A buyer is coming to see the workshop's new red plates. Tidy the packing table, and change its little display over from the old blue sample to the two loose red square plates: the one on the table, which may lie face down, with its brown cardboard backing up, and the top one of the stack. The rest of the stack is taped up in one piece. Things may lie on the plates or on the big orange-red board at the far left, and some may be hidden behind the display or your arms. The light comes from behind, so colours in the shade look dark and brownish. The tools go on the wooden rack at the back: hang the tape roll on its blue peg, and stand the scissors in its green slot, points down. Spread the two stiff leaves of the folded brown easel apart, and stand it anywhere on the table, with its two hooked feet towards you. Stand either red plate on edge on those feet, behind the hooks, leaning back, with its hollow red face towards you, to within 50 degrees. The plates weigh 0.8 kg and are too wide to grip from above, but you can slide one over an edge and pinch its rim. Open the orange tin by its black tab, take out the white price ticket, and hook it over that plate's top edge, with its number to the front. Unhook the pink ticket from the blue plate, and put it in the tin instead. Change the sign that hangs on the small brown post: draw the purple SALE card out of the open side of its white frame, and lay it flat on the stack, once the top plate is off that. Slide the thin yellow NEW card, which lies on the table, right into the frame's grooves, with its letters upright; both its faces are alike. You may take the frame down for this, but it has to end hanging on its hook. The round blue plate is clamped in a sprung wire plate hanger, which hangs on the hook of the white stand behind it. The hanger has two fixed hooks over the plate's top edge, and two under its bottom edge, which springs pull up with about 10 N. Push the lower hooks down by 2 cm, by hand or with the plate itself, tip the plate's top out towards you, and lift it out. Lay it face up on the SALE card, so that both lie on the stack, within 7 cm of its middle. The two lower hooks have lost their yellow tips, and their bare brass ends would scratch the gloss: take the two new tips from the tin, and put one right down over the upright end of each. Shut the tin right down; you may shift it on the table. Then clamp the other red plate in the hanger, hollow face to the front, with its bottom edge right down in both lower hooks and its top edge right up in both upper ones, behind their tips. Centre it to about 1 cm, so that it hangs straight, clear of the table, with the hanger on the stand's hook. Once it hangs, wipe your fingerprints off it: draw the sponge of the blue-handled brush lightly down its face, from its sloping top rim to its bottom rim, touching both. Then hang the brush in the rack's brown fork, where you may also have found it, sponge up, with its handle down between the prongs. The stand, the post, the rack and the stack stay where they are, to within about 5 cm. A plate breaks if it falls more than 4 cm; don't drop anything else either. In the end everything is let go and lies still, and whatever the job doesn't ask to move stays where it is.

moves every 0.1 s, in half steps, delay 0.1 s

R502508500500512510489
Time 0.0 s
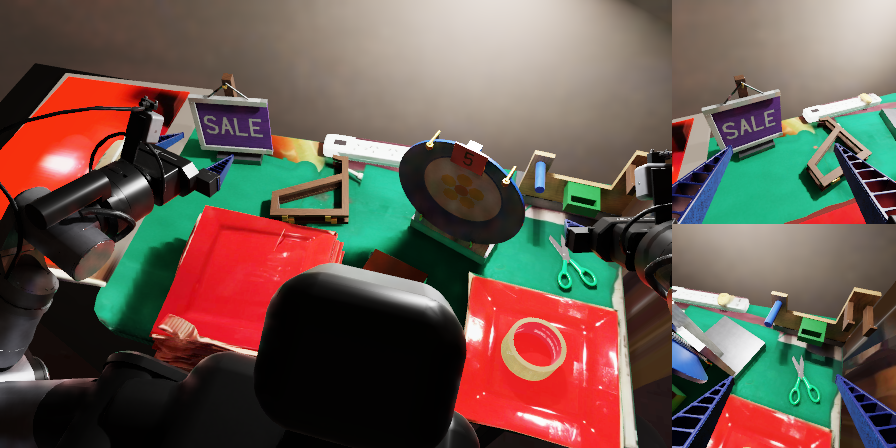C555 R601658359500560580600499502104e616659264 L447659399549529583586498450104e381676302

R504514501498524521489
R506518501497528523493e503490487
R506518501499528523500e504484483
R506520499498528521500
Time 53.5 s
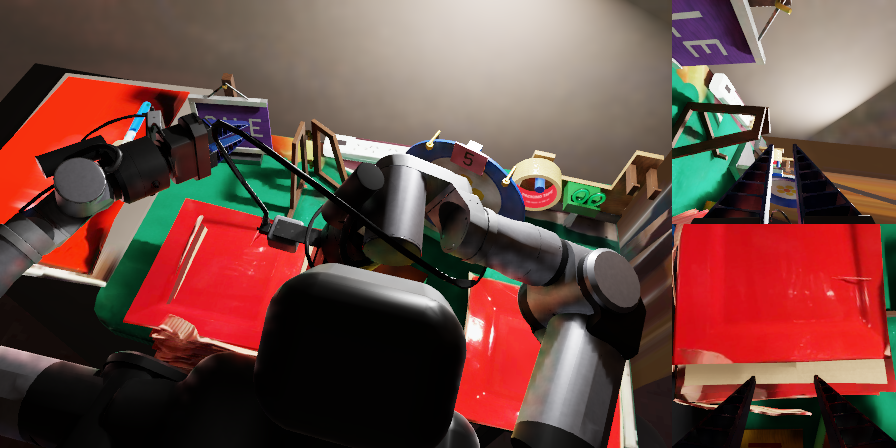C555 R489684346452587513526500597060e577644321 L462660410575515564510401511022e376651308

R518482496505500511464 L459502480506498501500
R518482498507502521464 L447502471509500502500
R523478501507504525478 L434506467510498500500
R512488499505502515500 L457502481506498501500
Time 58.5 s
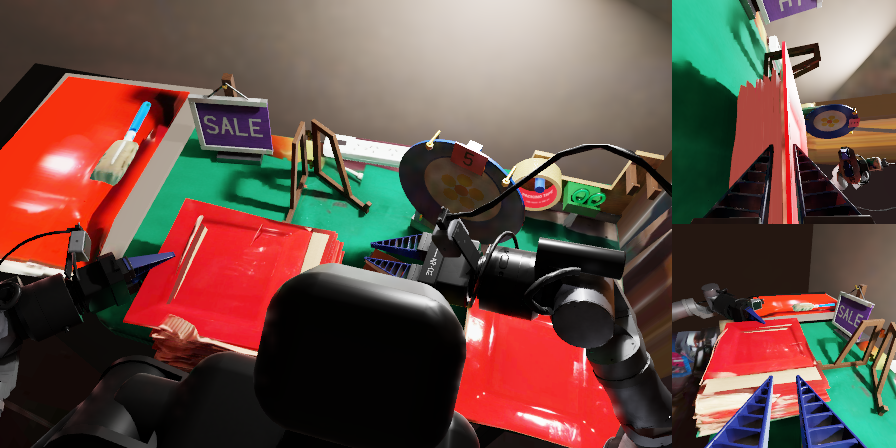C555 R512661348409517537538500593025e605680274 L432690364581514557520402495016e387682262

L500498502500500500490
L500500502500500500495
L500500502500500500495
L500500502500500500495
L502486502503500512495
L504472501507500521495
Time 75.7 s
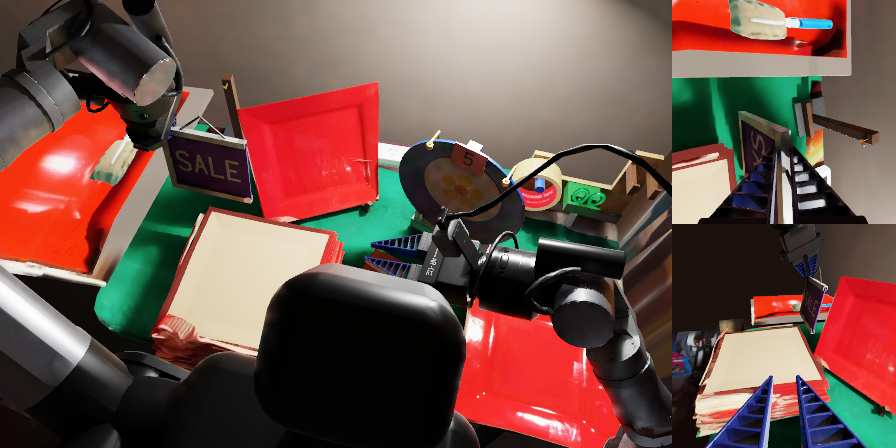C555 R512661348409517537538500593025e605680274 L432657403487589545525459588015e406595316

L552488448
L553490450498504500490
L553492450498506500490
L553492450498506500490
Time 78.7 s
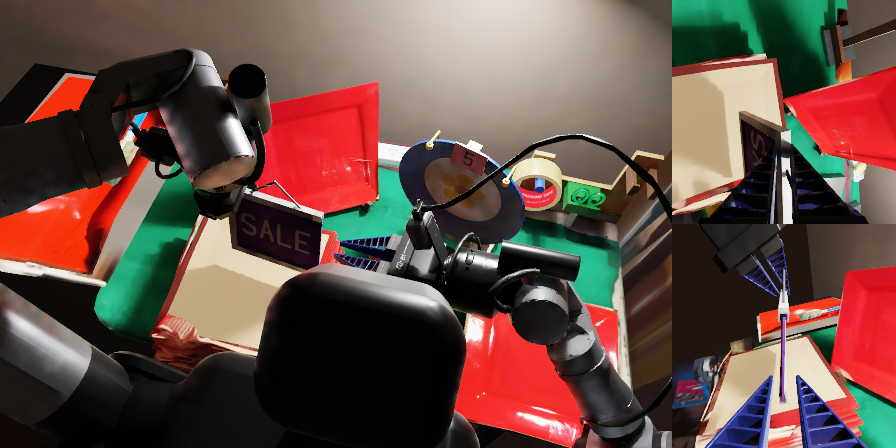C555 R499664351407507536537520591025e599687279 L464653369491591541535464587015e414585305

R454502516
R454502516
R473500510502500500475
R492500502500500500475
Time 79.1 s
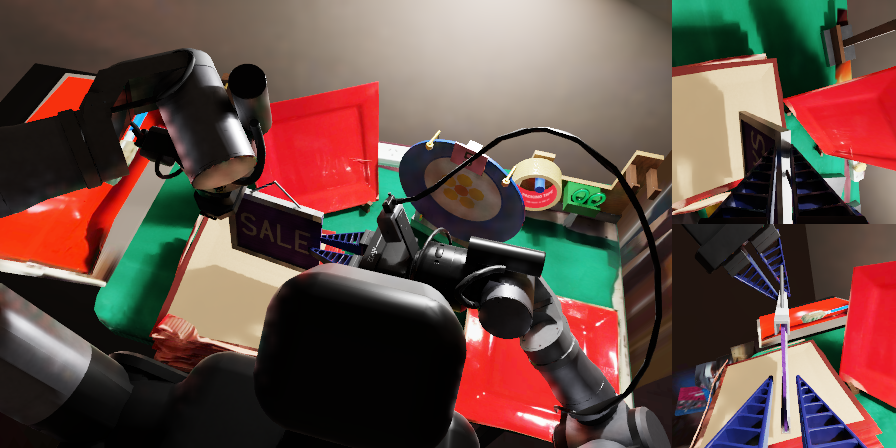C555 R491665354407507536537522590019e595688285 L464653369491591541535464587015e414585305

R500500500500500500489
hold
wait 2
L473500510
L447500520
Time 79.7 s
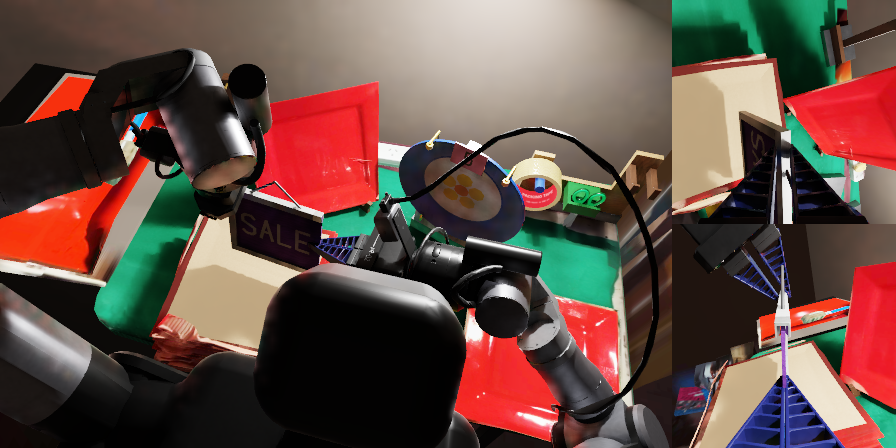C555 R490665354407507536537521590003e594688286 L464653369491591541535464586015e413586305

L434502525
L436502524
L436500526
L436500526
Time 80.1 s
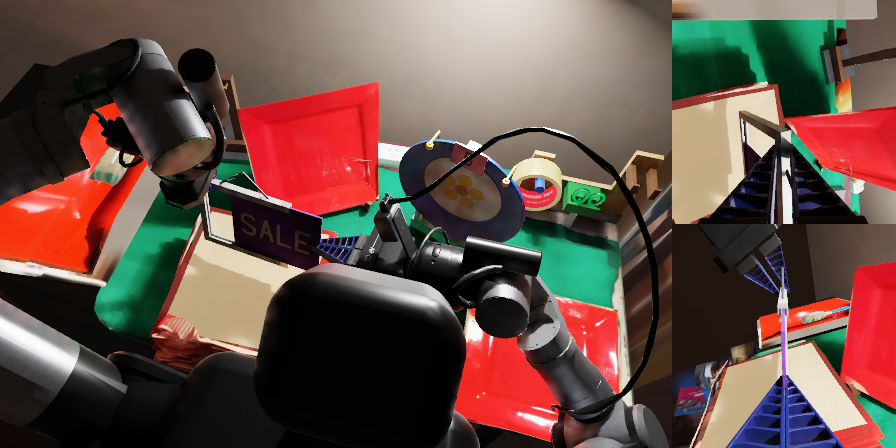C555 R490665354407507536537521591003e594688286 L451653374491591541535464586015e404591306

L436500526
L436500526
L463500516
L466500514
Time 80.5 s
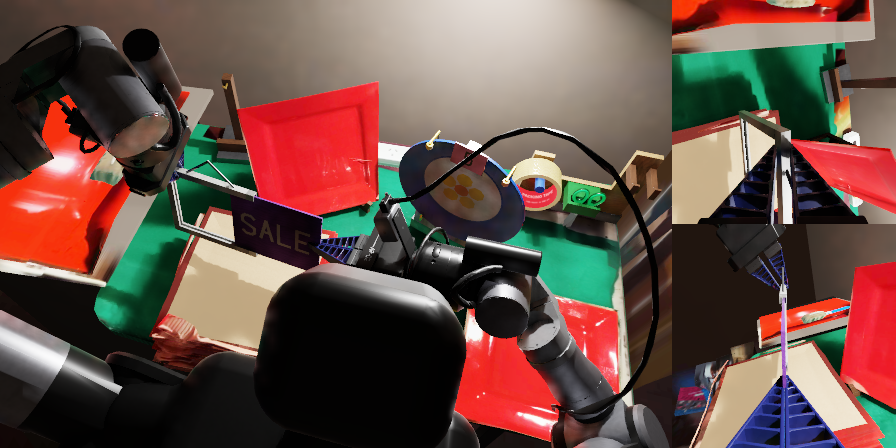C555 R490665354407507536537521591003e594688286 L439653379491591541535464587015e396598307

L461500517
L459502517
L477500509
L481500508
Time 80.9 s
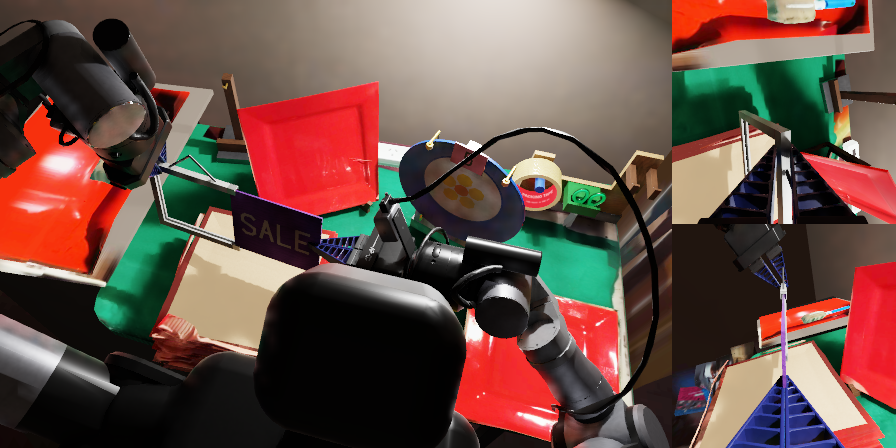C555 R490665354407507536537521591003e594688286 L432653382491591541535464587015e392602308

L479500509
L479502509
L483500508
L485500505
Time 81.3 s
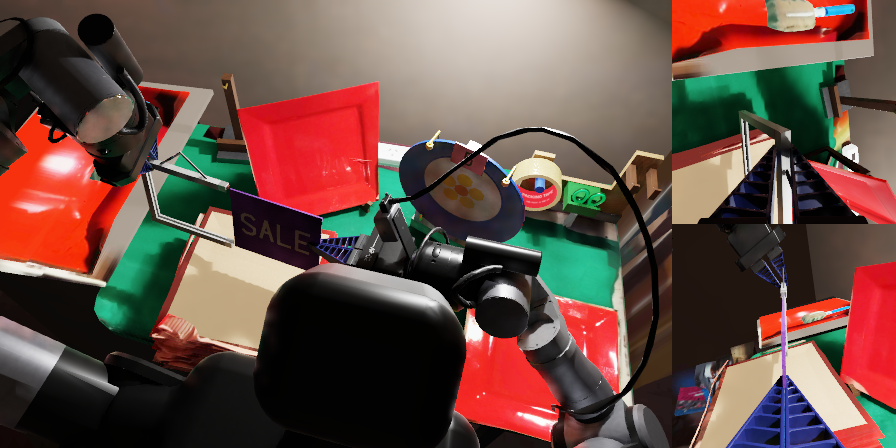C555 R490665354407507536537521591003e594688286 L428653383491591541535464587015e391604308

L487500505
L489500505
L489500505
L489500505
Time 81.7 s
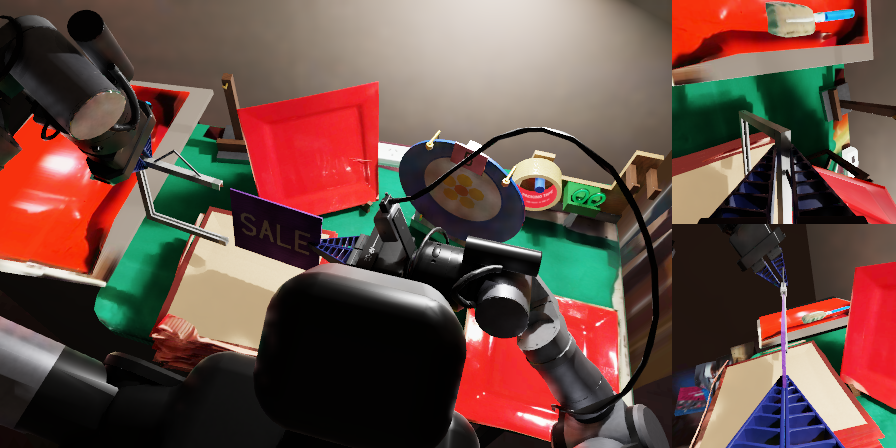C555 R490665354407507536537521591003e594688286 L426653384491591541535464587015e390606308

L493502504
L497502503
hold
hold
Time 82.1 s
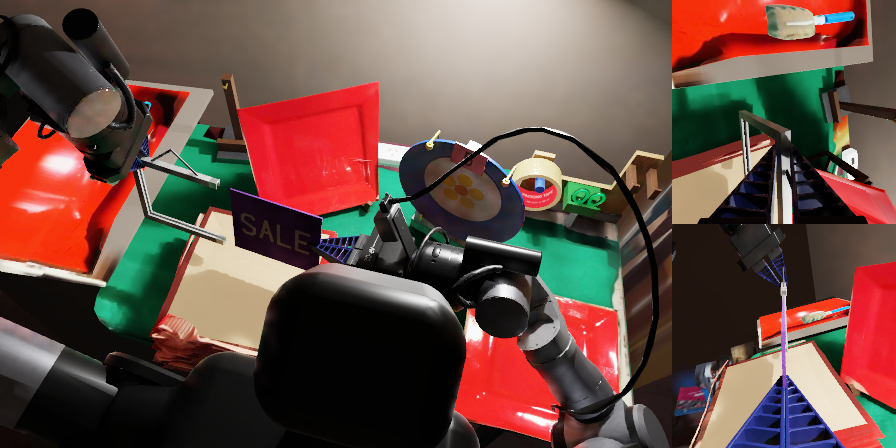C555 R490665354407507536537521591003e595687286 L425653384491591541535464587015e389606309

R501500496512500489498
R504502491524500478499
R501502485529500475499
R501502485530500477499
R499502486532500479499
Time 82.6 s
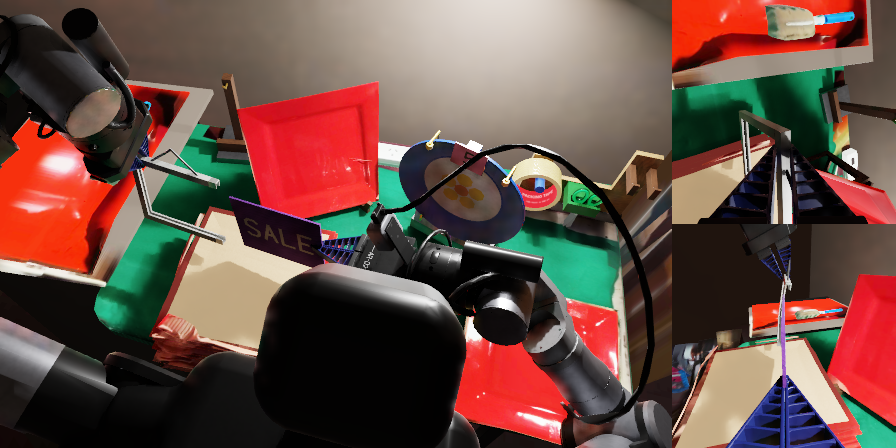C555 R491666353409514539539501592003e597684286 L425653385491591541535464587015e389606309

R497504488532498479499
R494506489533496481499
R494506491533496483499
R492506492533496485499
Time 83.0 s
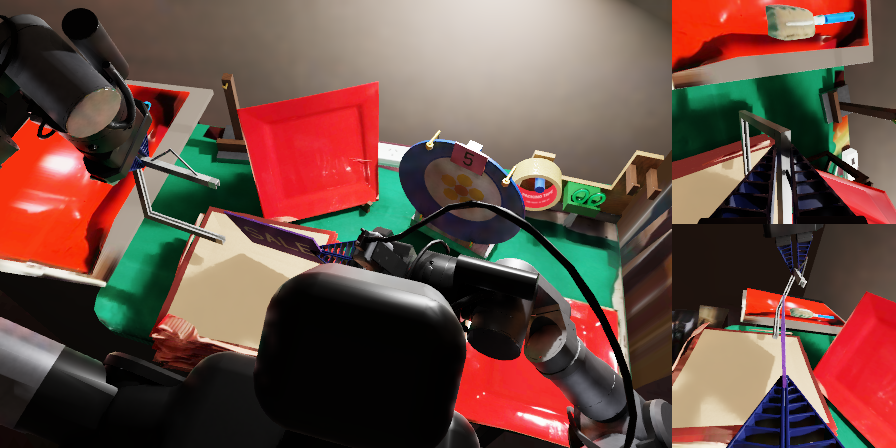C555 R491667352411518542536473589003e599683286 L425653385491591541535464587015e389606309

R492510492534496486499
R492512490534494486499
R492514490534494486499
R494514489534494486499
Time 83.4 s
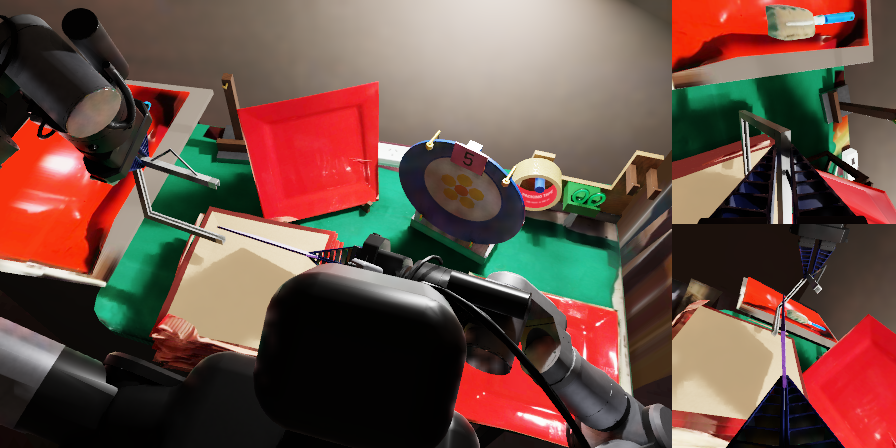C555 R490668351411516543529447579003e599684284 L425653385491591541535464587015e389606309

R493516485532494487499
R495518485532494487499
R494520483534496486499
R497522484534496486499
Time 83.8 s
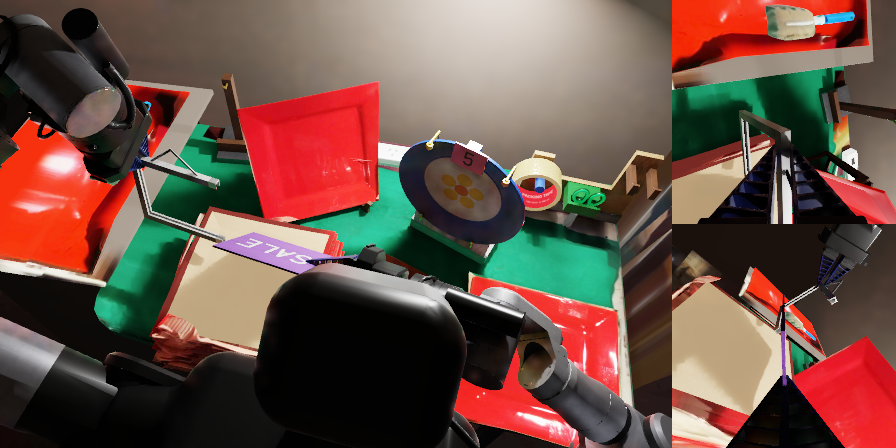C555 R489672349412515544519425564003e600684280 L425653385491591541535464587015e389606309

R496520482532494487499
R497522486532494485499e527468490
R497522484532492485499e530458498
R496522482532490485499
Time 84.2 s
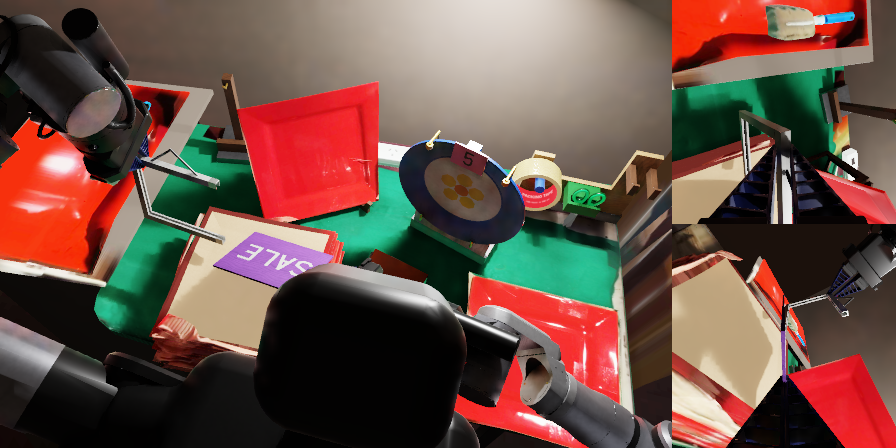C555 R488676346411513544508410543003e603682276 L425653385491591541535464587015e389606309

R497522488532490485499
R498522490532488485499e524442517
R497522488532486485499
R497528488530486485499
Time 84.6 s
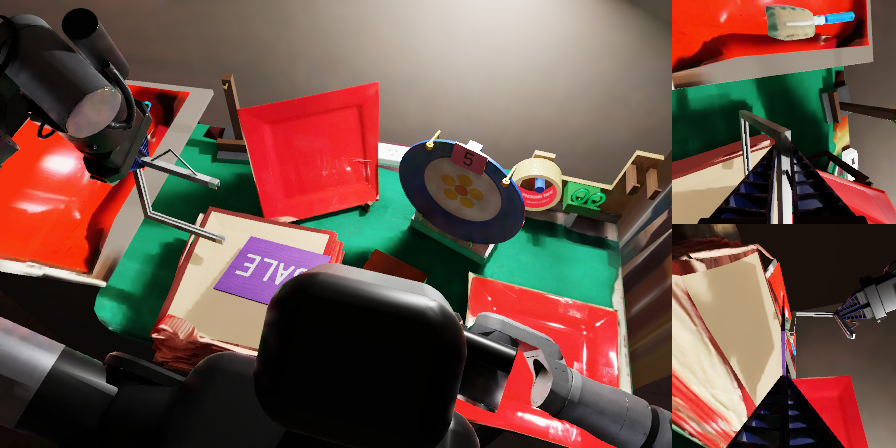C555 R488680344409513540495402520003e608673278 L425653385491591541535464587015e389606309

R496532491528486486499
R499538494515492493499
R499538496
R499524496500500500514
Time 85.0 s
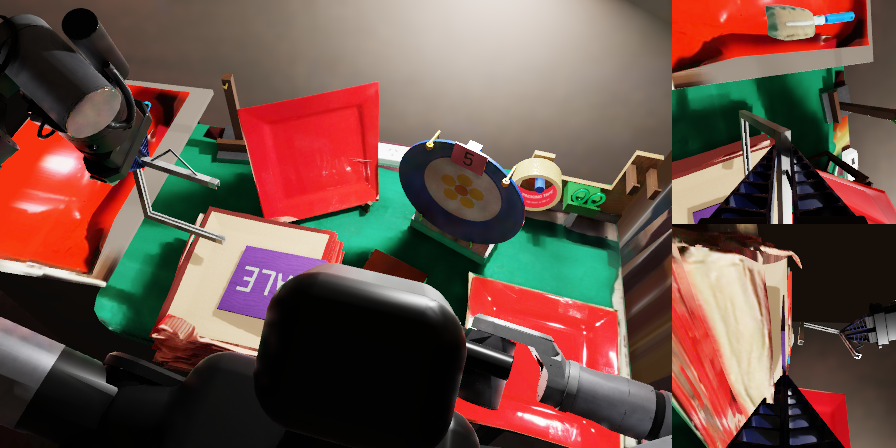C555 R488686343408514536487401504003e610667281 L425653385491591541535464587015e389606309

R500510498500500500508
R500504500
hold
hold
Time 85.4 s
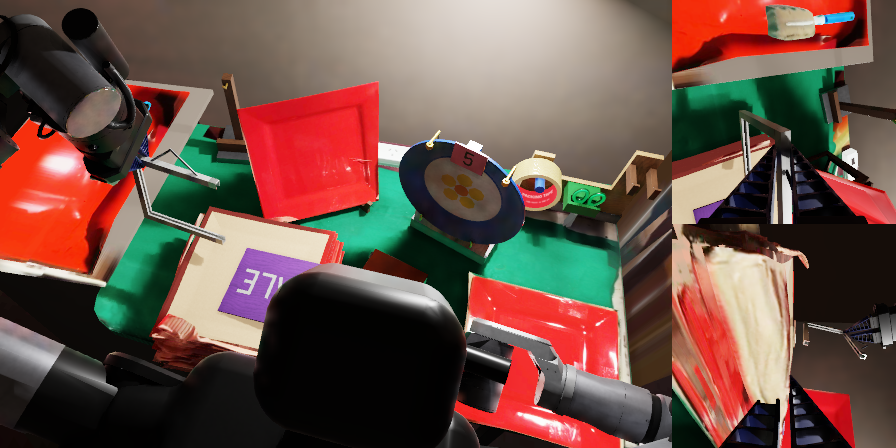C555 R488688342408514536487401504010e609668281 L425653385491591541535464587015e389606309

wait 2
R500502498495500487509
R500502498490500473509
R502502498490500465506
R503504497490500465500e494386557
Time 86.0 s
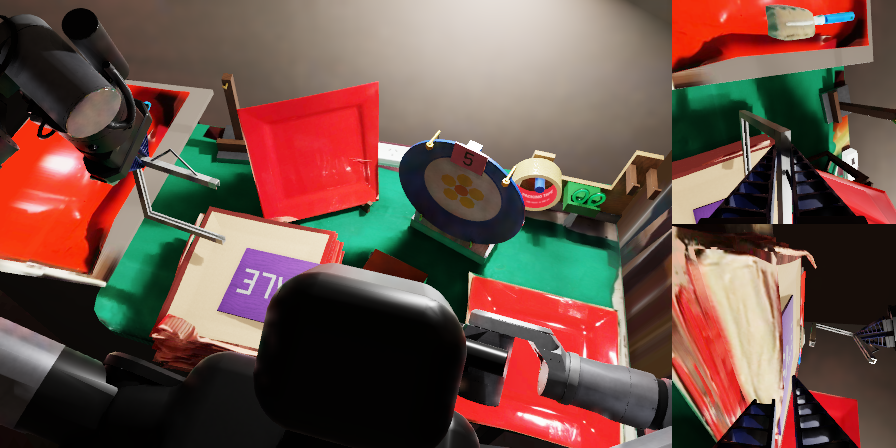C555 R487688342410526535476403508017e609660285 L425653385491591541535464587015e389606309

R502502498490500465500e484372559
R502502498492498465500
R502498498490498465500
R504498499492498465500
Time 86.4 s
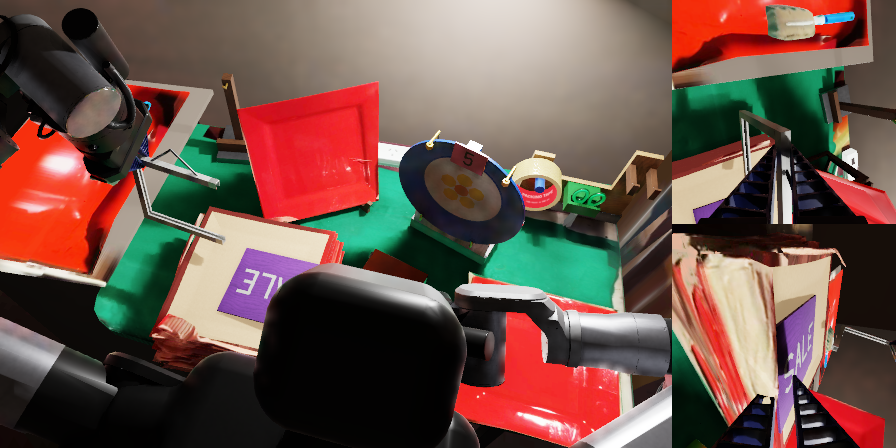C555 R488689342419550532453413517018e606639295 L425653385491591541535464587015e389606309

R514498497497498478500
R523496495500500492500e496448482
R525500493e501458475
R519500492
